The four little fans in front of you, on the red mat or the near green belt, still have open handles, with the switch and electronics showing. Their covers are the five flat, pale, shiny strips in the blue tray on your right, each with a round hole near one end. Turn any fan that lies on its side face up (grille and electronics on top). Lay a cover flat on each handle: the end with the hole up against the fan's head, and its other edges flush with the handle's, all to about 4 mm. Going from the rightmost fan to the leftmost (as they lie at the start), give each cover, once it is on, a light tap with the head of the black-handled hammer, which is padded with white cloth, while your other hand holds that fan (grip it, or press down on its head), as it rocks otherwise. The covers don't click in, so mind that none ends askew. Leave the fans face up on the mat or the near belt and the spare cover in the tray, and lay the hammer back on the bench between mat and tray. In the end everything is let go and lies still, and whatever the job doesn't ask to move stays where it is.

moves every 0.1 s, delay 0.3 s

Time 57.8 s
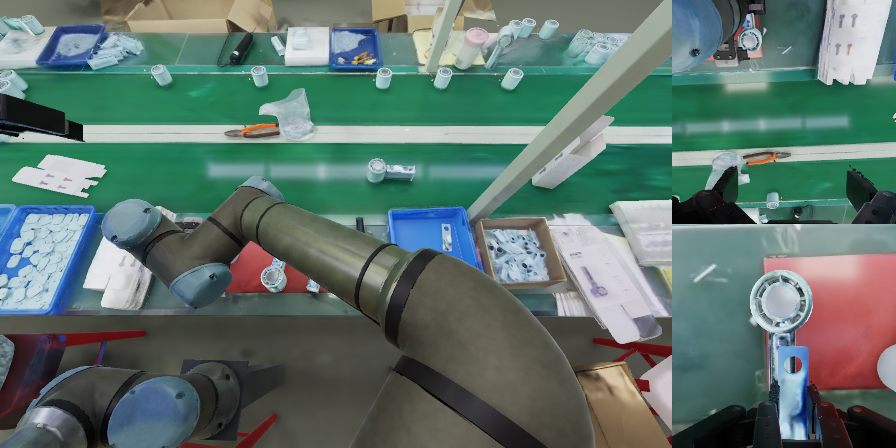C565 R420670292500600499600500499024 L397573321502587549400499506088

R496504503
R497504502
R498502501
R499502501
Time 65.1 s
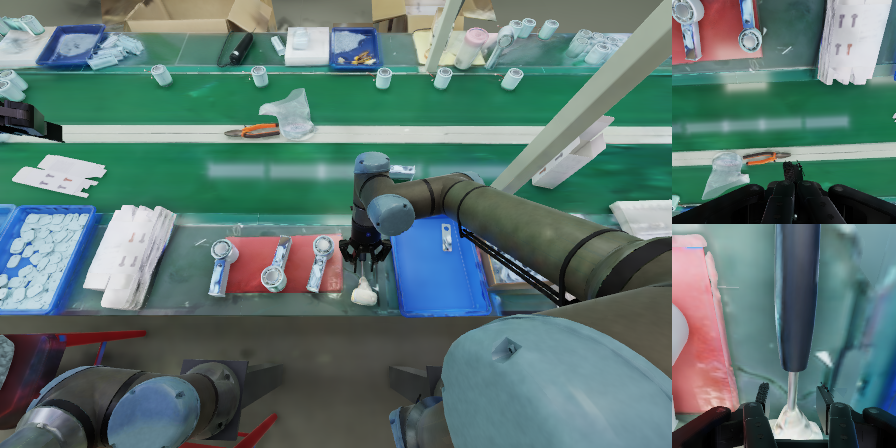C565 R517684301501588453600500502042 L397573321502587549400499506001

R500504499
R500503499
R500503499
R500503499
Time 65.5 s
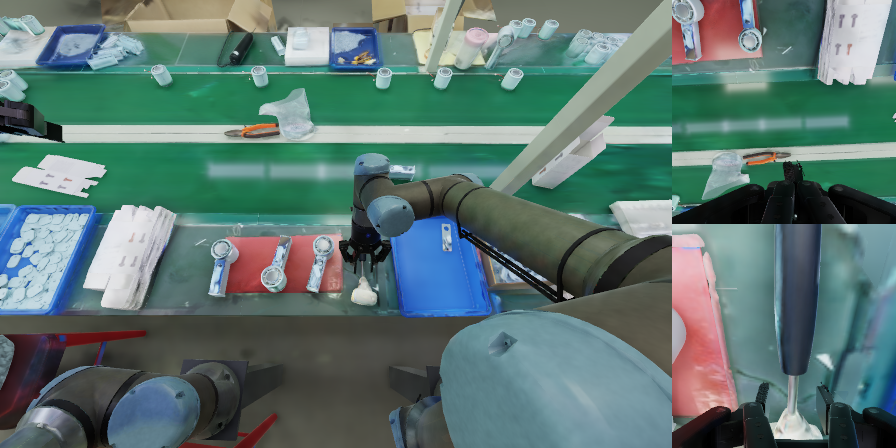C565 R517685301501588453600500502042 L397573321502587549400499506001

R500504499
R500504499
R500503499
hold
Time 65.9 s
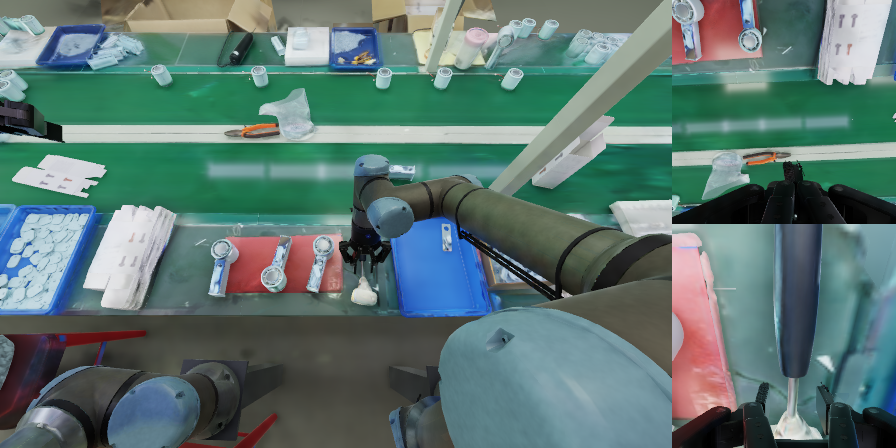C565 R518686301501588453600500502042 L397573321502587549400499506001

hold
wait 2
R499500500500500500460
R499500500500500500460
R500500500500500500460
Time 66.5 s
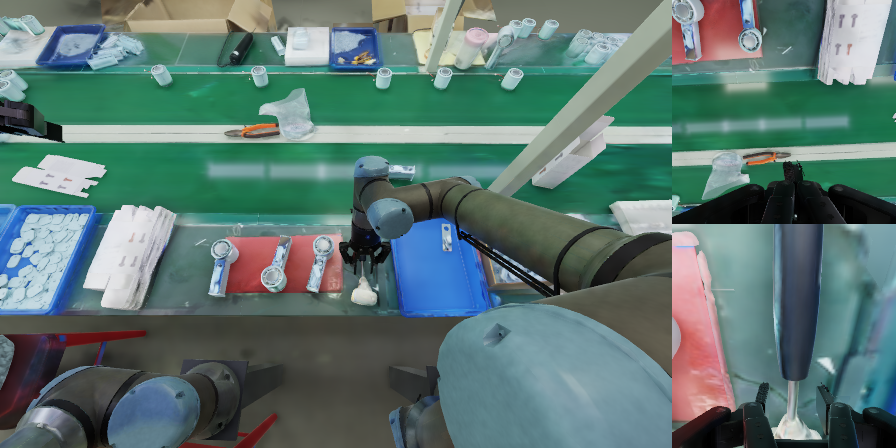C565 R518686300501588453600500502042 L397573321502587549400499506001

R500500500500500500475
R500500500500500500491
R500500500500500500491
R500500500500500500491
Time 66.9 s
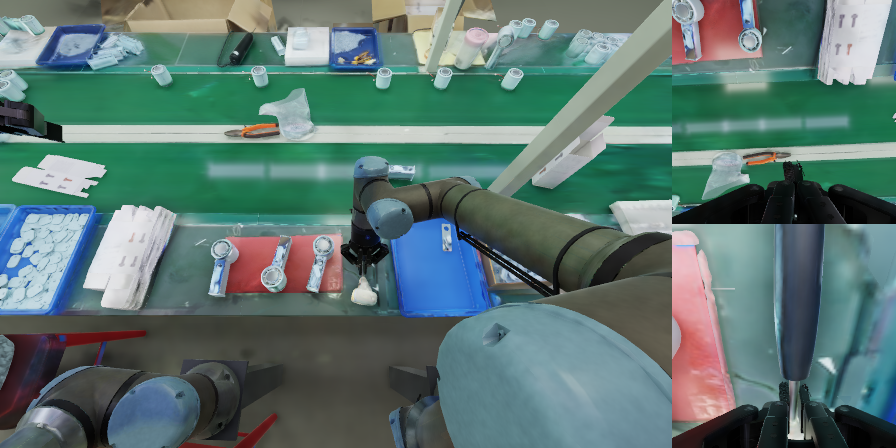C565 R517686300501588453600500502009 L397573321502587549400499506001

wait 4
R500479501500502500491
R500457501500503500491
R501454504500511500491
R502469505500516500491
R503484506500521500491
R502486505501521500491
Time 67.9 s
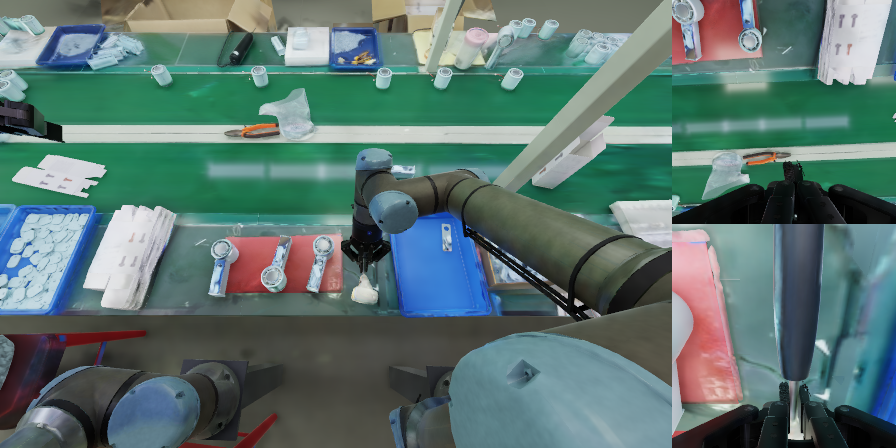C565 R517675300499588452600500498009 L397573321502587549400499506001

R502490505500522500491
R502491505500522500491
R503493506500521500491
R503493505501521500491
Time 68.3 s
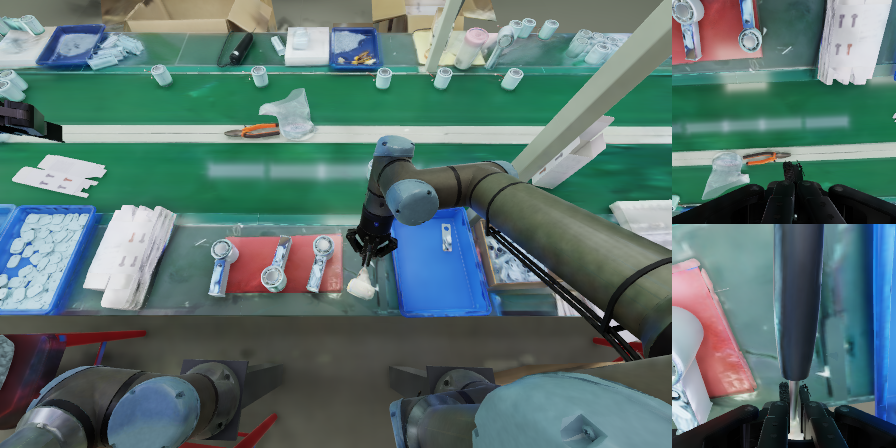C565 R518670303485588455595500468009 L397573321502587549400499506001

R502494506500521500491
R502494505500521500491
R502494506500521500491
R503494505501521500491
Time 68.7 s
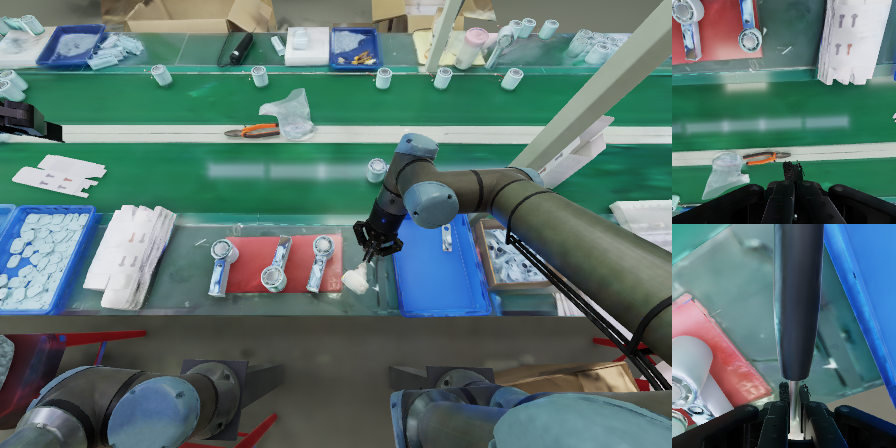C565 R519668305474588460583500444009 L397573321502587549400499506001

R503494506500521500491
R503494505500521500491
R502494506500521500491
R502494505500521500491
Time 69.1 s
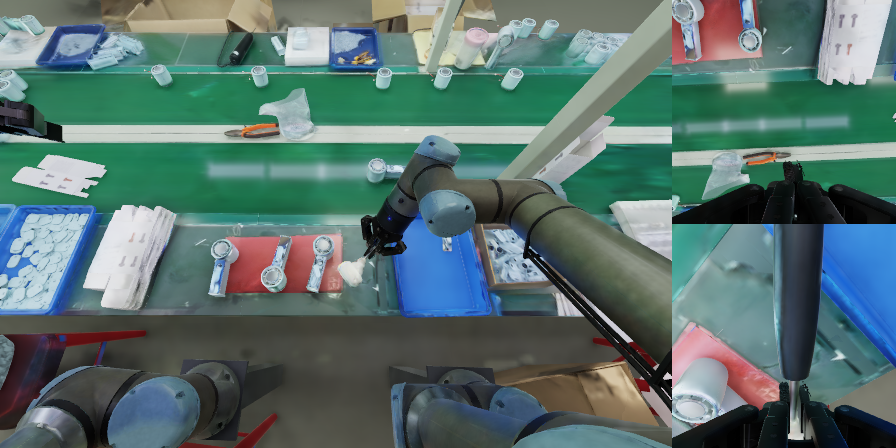C565 R520666306465588468568500427009 L397573321502587549400499506001

R503494506500521500491
R503494506500521500491
R502496504500514500491
R500498502500506500491
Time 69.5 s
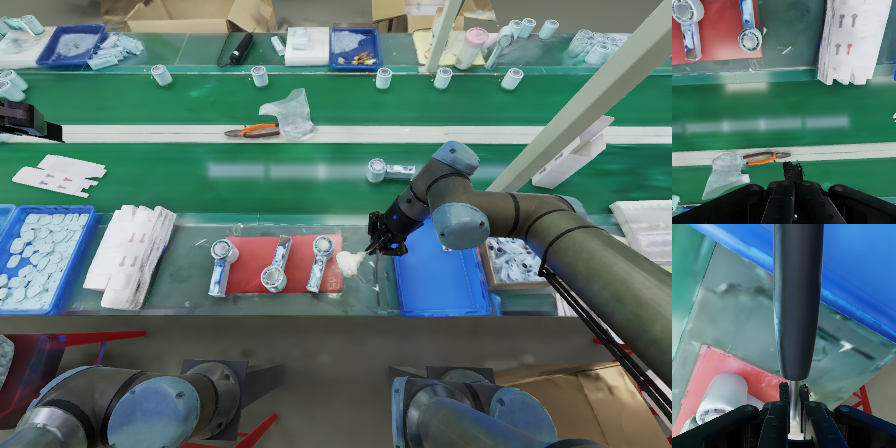C565 R521664308458588477547499412009 L397573321502587549400499506001

hold
hold
hold
hold
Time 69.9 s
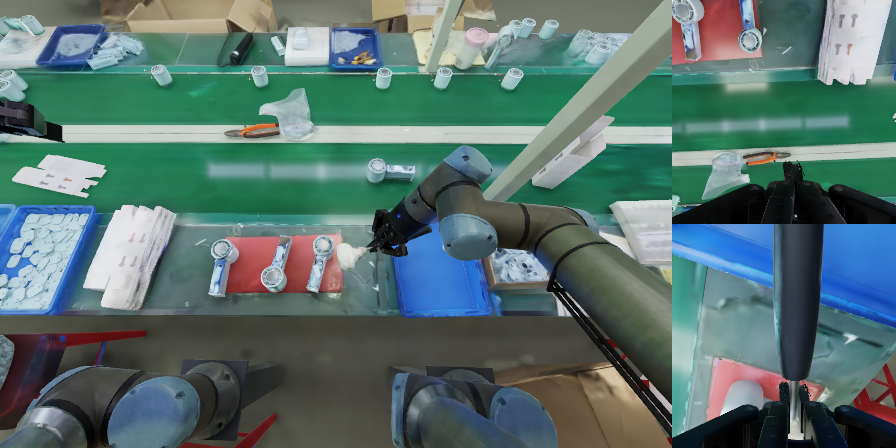C565 R521663309456588482536499407009 L397573321502587549400499506001

R501500501
R502500503500503499491
R504501507499507497491
R507502511499511496491
R509504514498513495491
R511504518498516494491
R512504519497520493491
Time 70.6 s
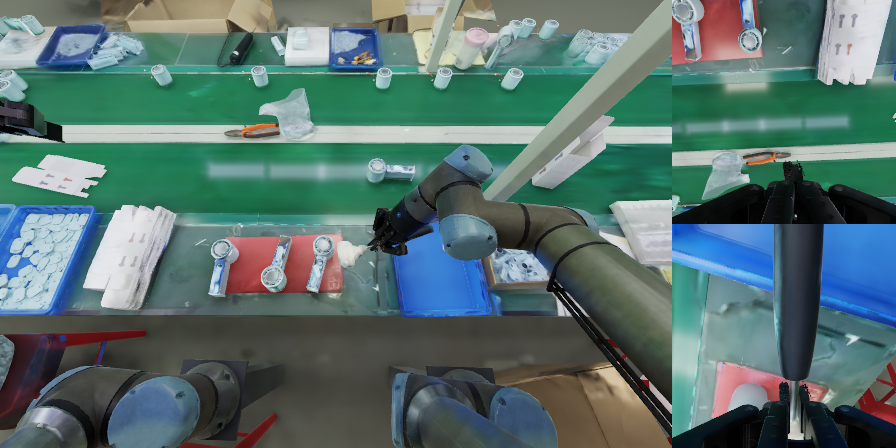C565 R522664311457589485529498404009 L397573321502587549400499506001

R514503523498523492491
R515503525498525492491
R516503527498526493491
R517502528499528494491
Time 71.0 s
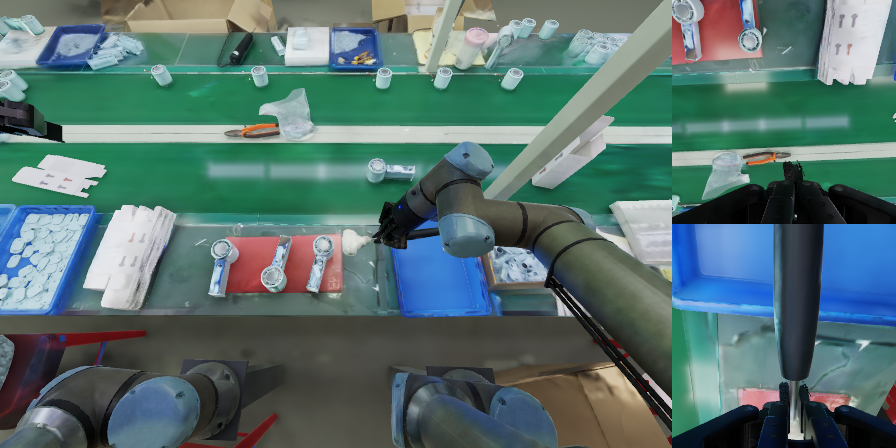C565 R526665318462592492506494400009 L397573321502587549400499506001

R518501529500529494491
R519500530500530494491
R518499530500531495491
R518498530501531496491
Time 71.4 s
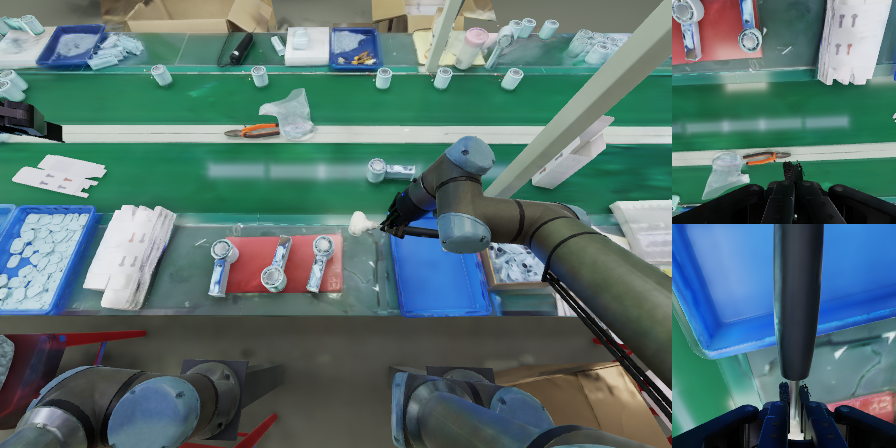C565 R532666328469595503472493404009 L397573321502587549400499506001

R518498528502531497491
R518497527503529498491
R517496526503528499491
R516495524503526500491
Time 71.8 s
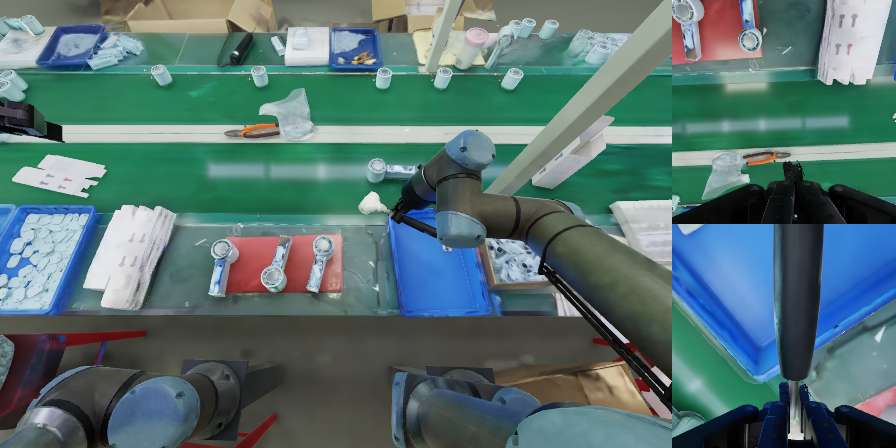C565 R538666338477596514437496422009 L397573321502587549400499506001

R515495522503524501491
R514496519504522501491
R512496517504519501491
R509497513503515501491
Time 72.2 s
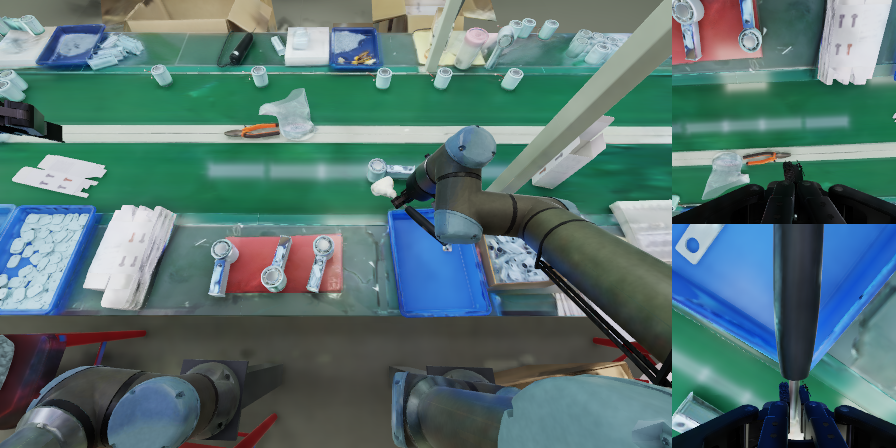C565 R545664348484596525414499450009 L397573321502587549400499506001

R506498508501511501491
R505498506501507500491
R503498503501503500491
hold
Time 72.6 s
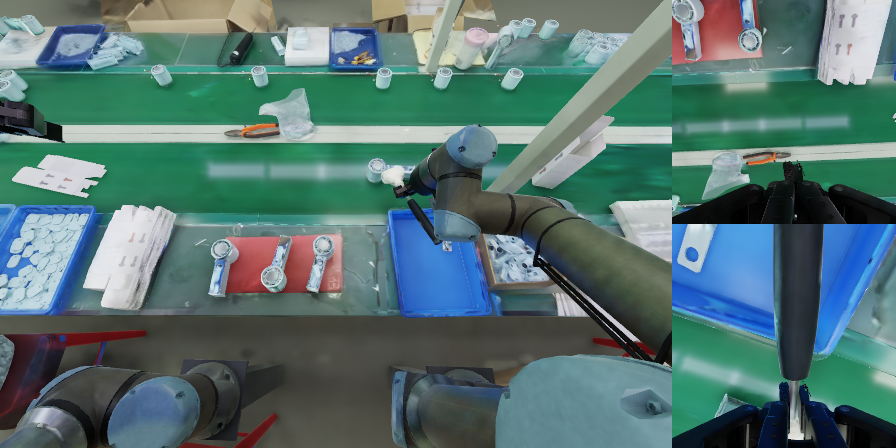C565 R547663352488595530406499465009 L397573321502587549400499506001

hold
hold
hold
L503501504
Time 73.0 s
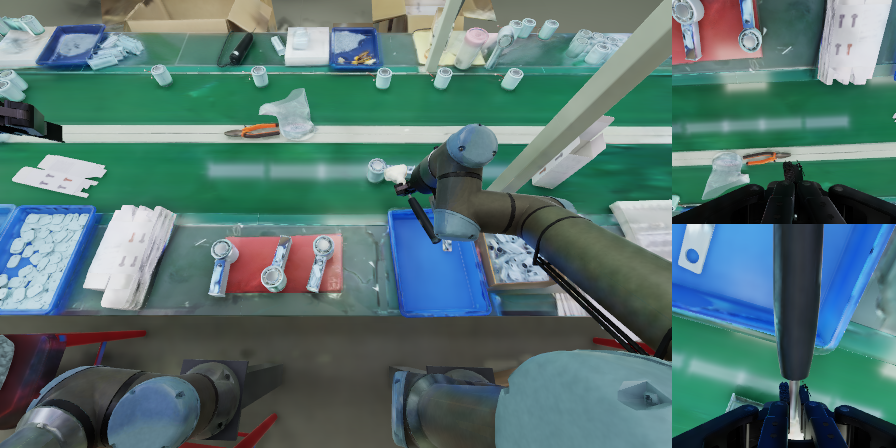C565 R548663353489594531405500467009 L397573321502587549400499506001

L512502516499501498500
L525505535497501496500
L540510554496502493500
L556517569494502492500
L571525579493502491500
L587535585491502491500
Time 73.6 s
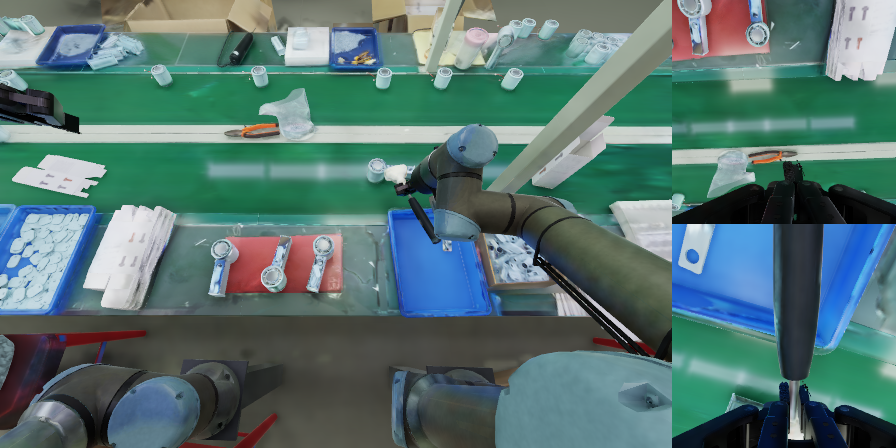C565 R548663353489594531405500468009 L406576334508589545400505507001

L601547586490503490500
L614560584488503490500
L576542552492502494500
L582550545491501495500
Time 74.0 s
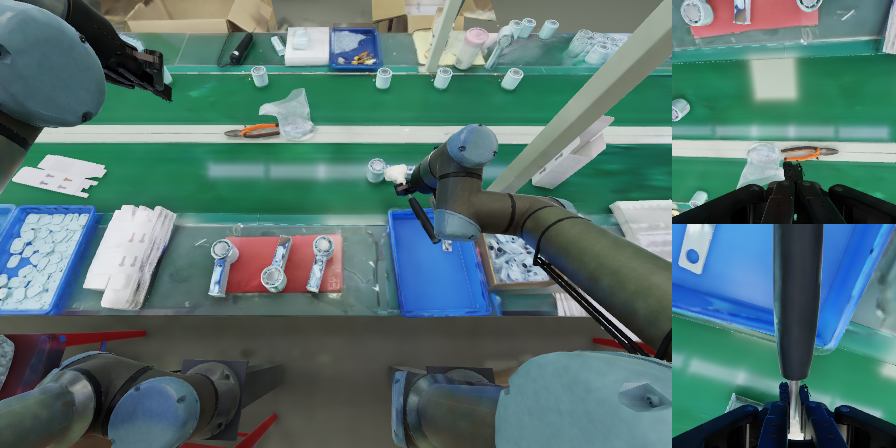C565 R548663353489594531405500467009 L433586361518591536402516508001

L596562542490501495500
L586556537491501495500
L585562528491501496500
L592571521491501496500
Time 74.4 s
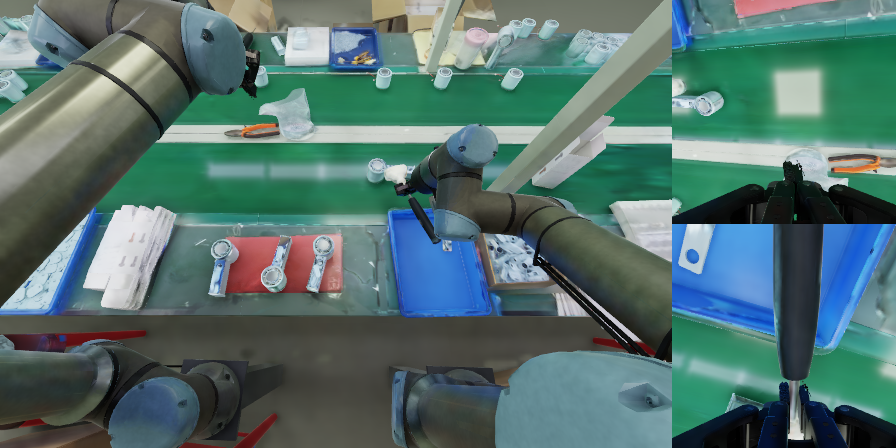C565 R548663353489594531405500467009 L471609383527594523404526508001

L583564518492501497500
L576565508492501497500
L576568503491501498500
L597589499489501497500
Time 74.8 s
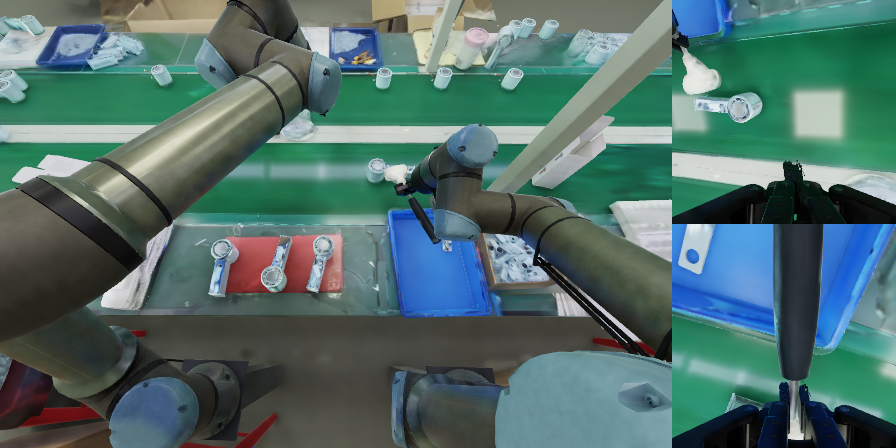C565 R548663353489594531405500467009 L498631390531594513405531506001

L578577493491501499500
L557559491493500499500
L535538493495500500500
L515516497
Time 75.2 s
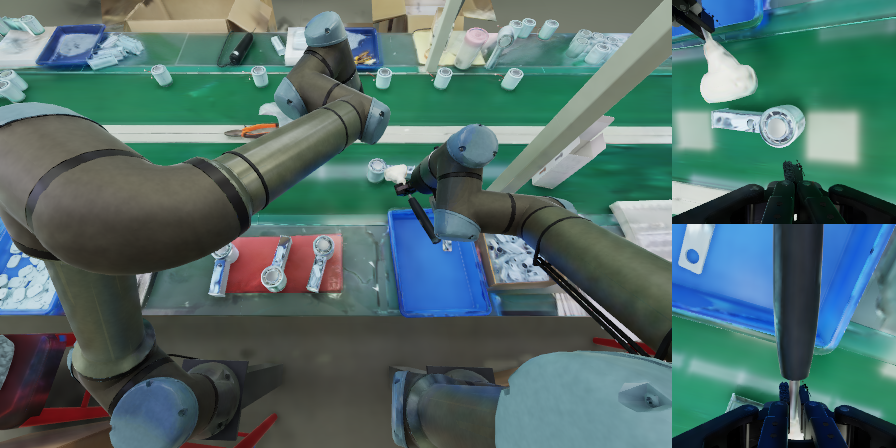C565 R548663353489594531405500467009 L525656390534594503406534503001

L505504499
hold
hold
hold
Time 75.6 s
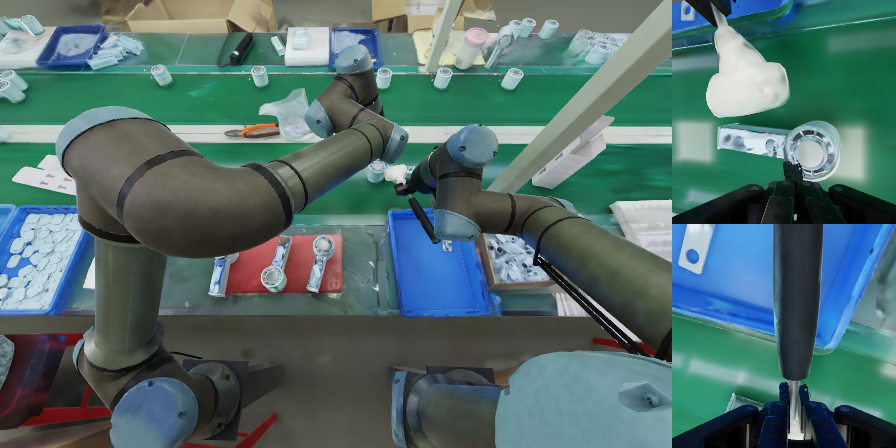C565 R548663353489594531405500467009 L534665389534594499406534502001

hold
R503501505 L500505498
R506503510 L500509496
R508503515 L499512495
R508503515 L499511496
R508502514 L499510497
R507503512 L500509497
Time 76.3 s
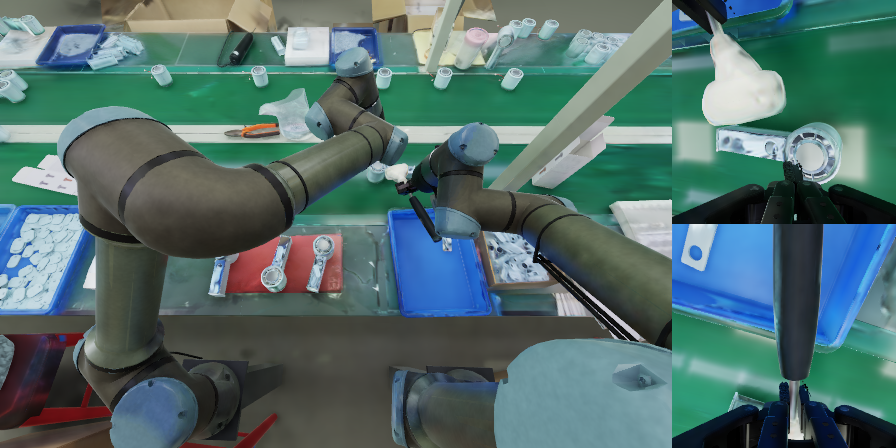C565 R550664356489594531405500467009 L534668388534594499406534502001

R506502511 L500509497
R505502510 L500507498
R505501509 L499505499
R505502508 L499504499
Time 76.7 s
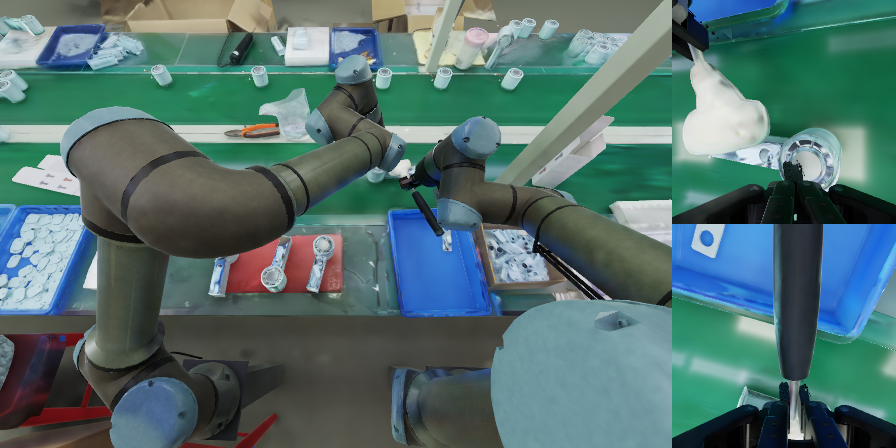C565 R552665360489594531405500467009 L534671387534594499406534502001

R505501507 L499504499
R504502507 L500504499
R503501507 L500503500
R502501505 L500503500
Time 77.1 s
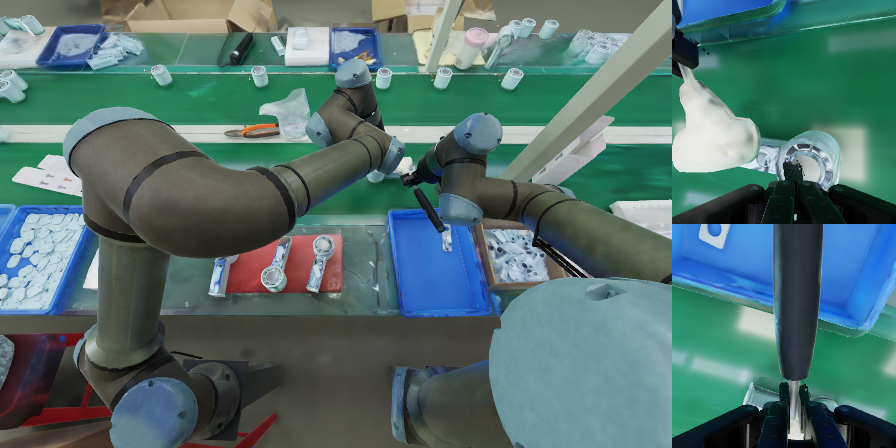C565 R554665362489594531405500467009 L534672386534594499406534502001

R503500505 L499503500
R503501505 L499502500
R503501505 L499503500
R502501504 L499502500
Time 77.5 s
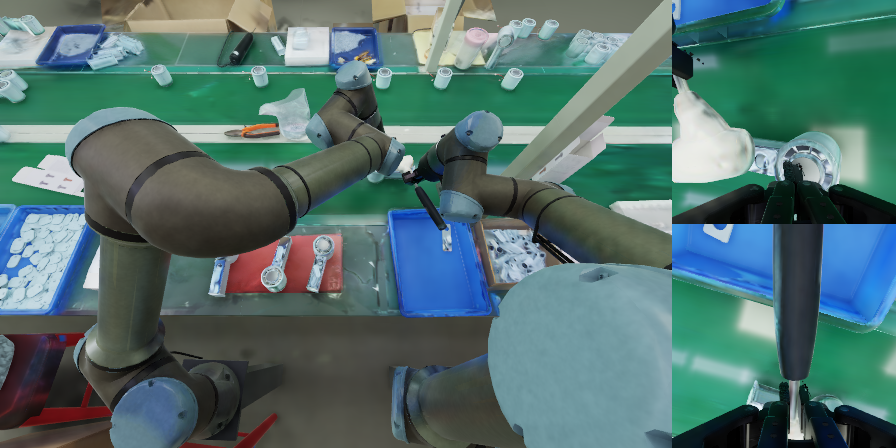C565 R555665364489594531405500467009 L534672386534594499406534502001

R502500504 L499503500
R502501503 L499502500
R502501504 L499502500
R501501503 L499502500
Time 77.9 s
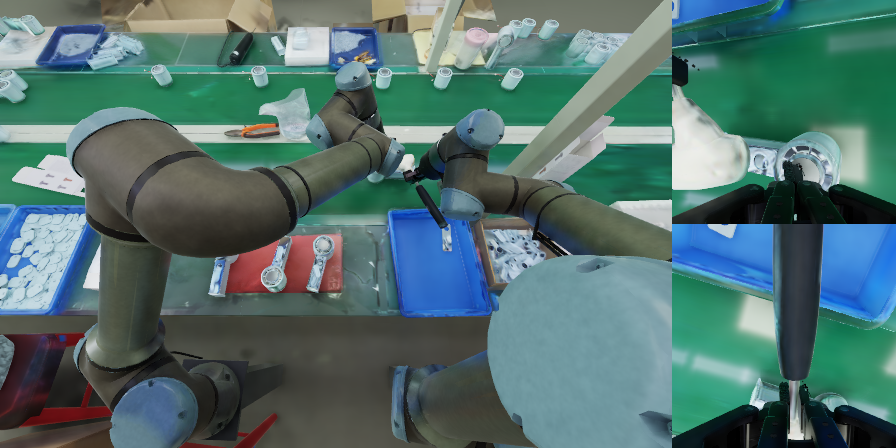C565 R556666365489594531405500467009 L534673386534594499406534502001

R501501504 L499502500
R501500503 L499502500
R502500503 L499502500
R502500503 L500502500
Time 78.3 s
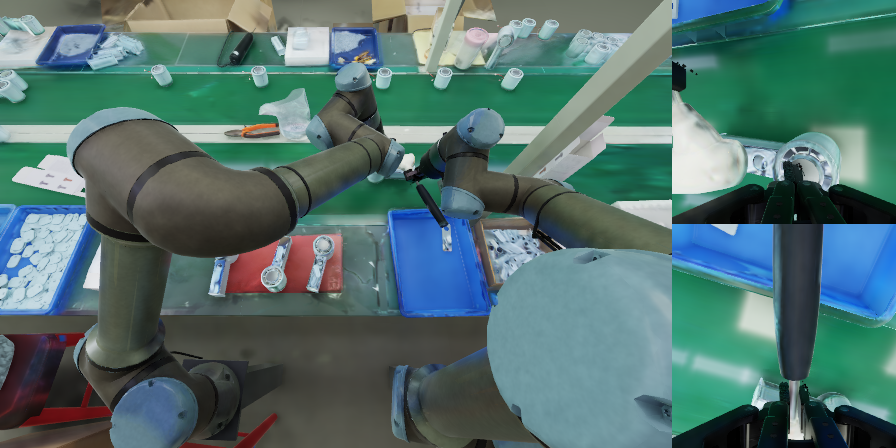C565 R556666366489594531405500467009 L534673386534594499406534502001

R502501503
R501501503 L500501500
R501501504 L500501500
R501500504
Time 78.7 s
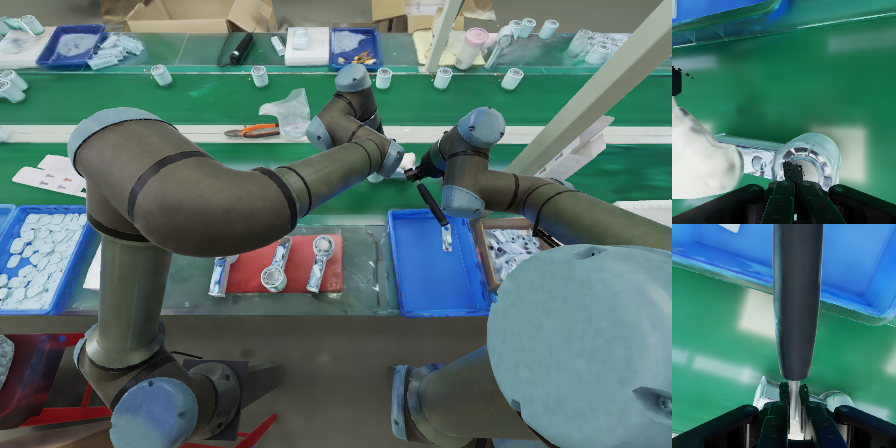C565 R557666367489594531405500467009 L534674386534594499406534502001

R501500502
hold
hold
hold
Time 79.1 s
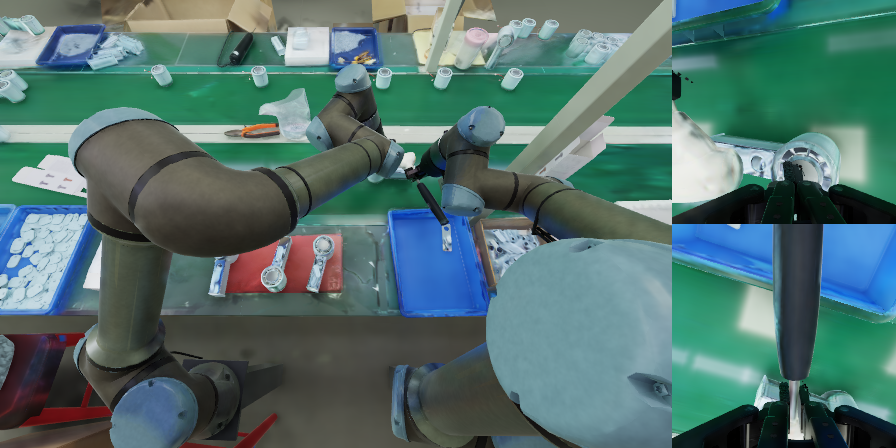C565 R557666368489594531405500467009 L534674386534594499406534502001

hold
L500501500
L500502500
hold
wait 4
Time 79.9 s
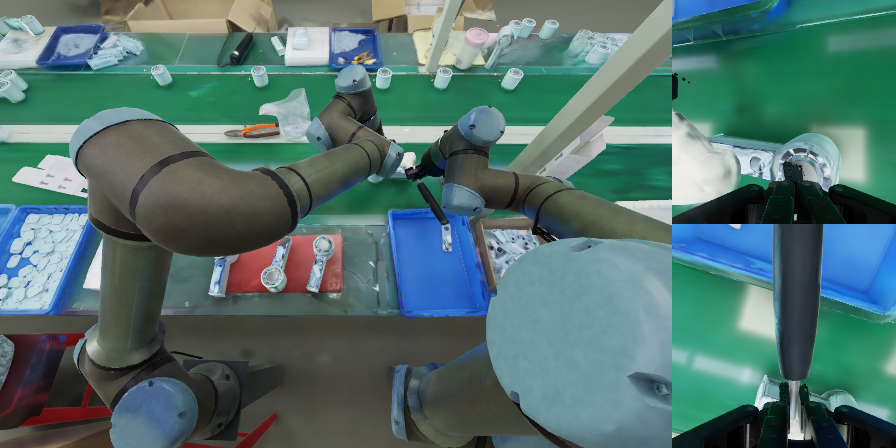C565 R557666368489594531405500467009 L534675386534594499406534502001

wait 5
R500504501
R500507501
R500512501
R500514499
R500516498
R500516498
R500511498
R500506498
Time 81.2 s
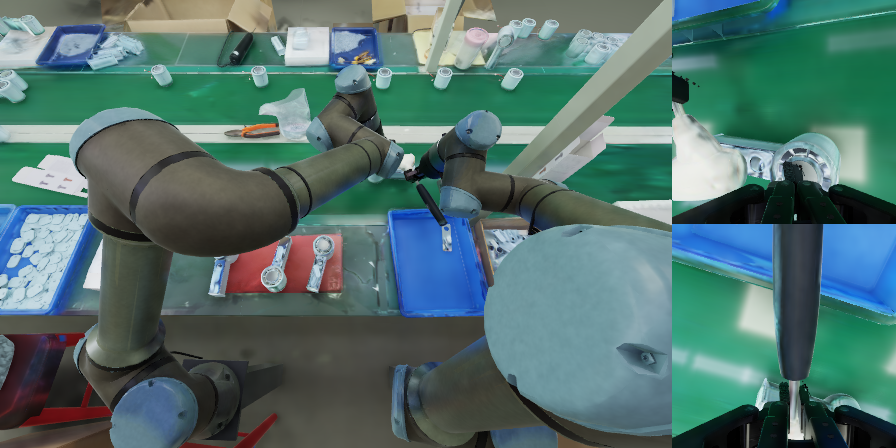C565 R557670368489594532405500467009 L534675386534594499406534502001

R500503498
R499494499
R499484499
R499472500
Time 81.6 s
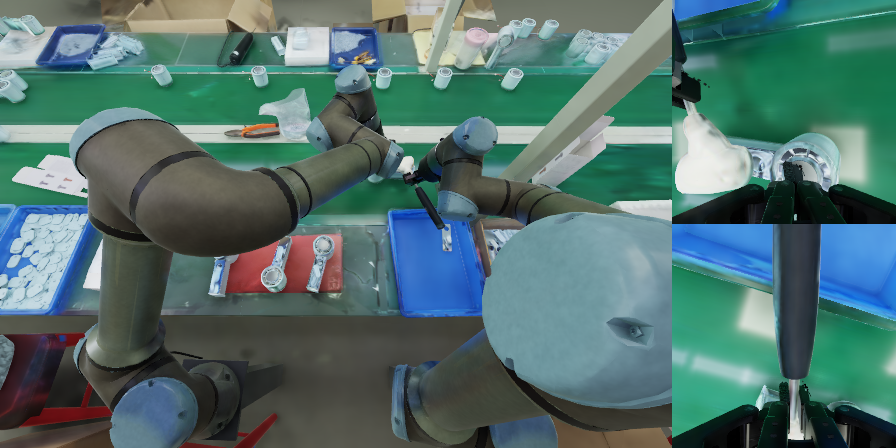C565 R557673368489594532405500467009 L534675386534594499406534502001

R500466501
R500476501
R500489500
hold
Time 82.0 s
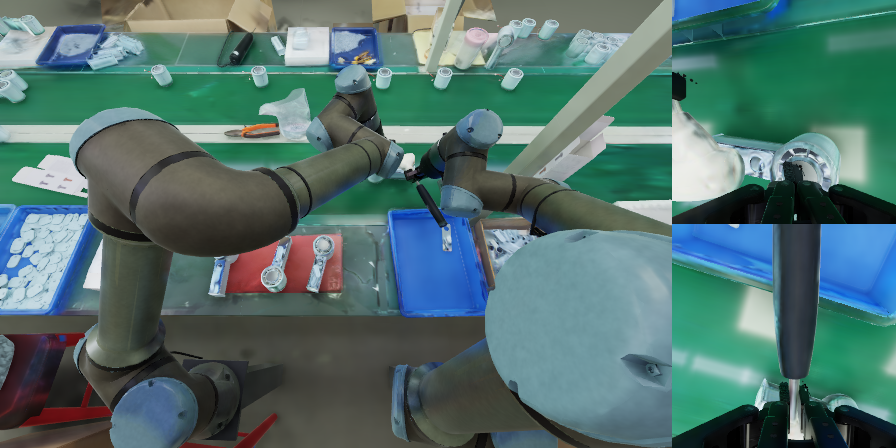C565 R557664368489594531405499467009 L534675386534594499406534502001

hold
L496488494
L492475487
L486465479
L485464476
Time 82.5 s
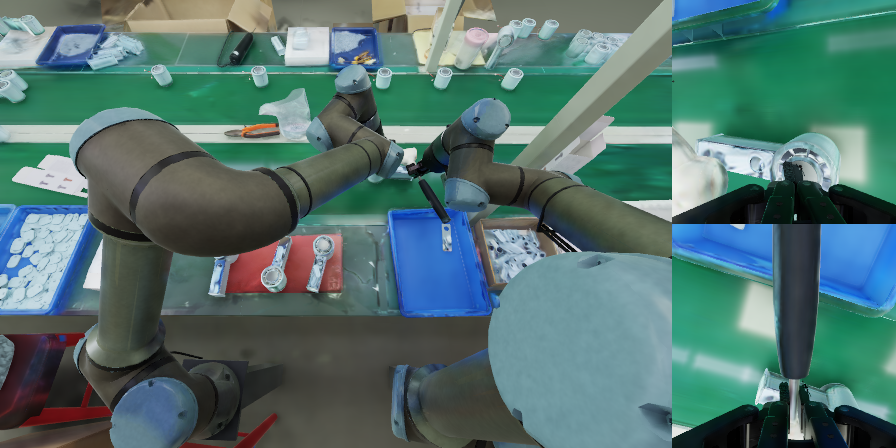C565 R557662368489594531405500467009 L533673385534594499406534502001

L490477483
L497488492
L501497500
L501497500
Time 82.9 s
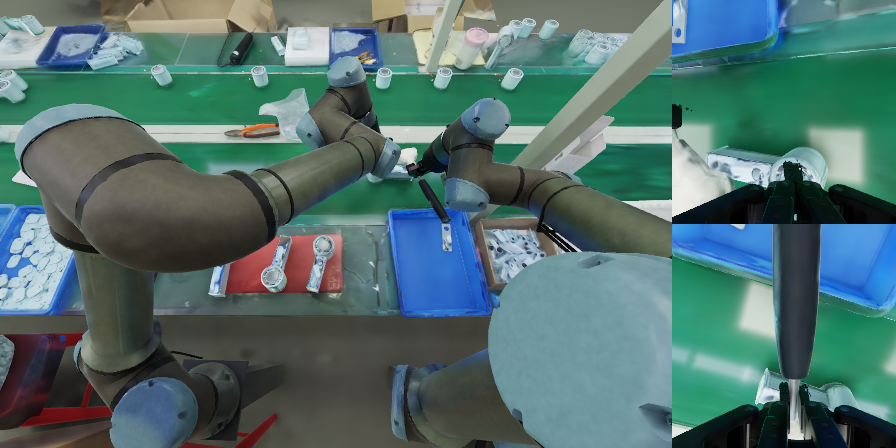C565 R557662368489594531405500467009 L529664378534594499406534501001

L500497500
L500497500
L500498500
L501498500
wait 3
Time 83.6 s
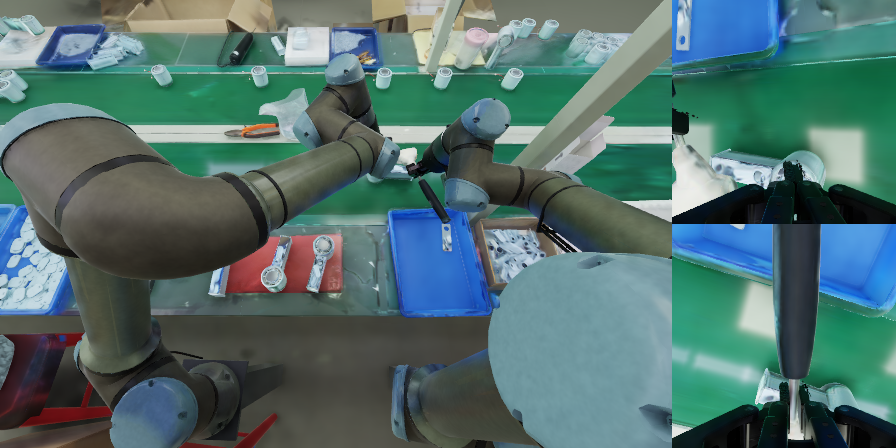C565 R557662368489594531405500467009 L529663378534594499406534502001

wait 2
L498499497
L493497486
L485495470
L476494454
L468494442
L461496433
L456499427
L452503425
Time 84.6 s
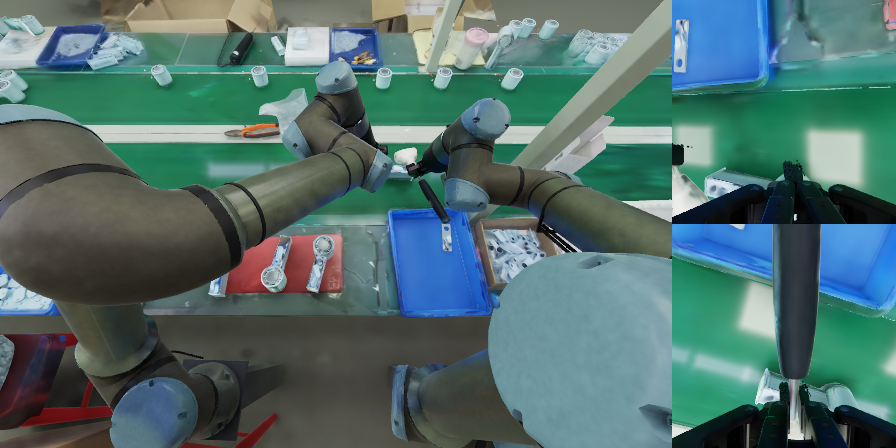C565 R557662368489594531405500467009 L520661361534594499406534502001

L451506426
L453510432
L458511441
L467510455
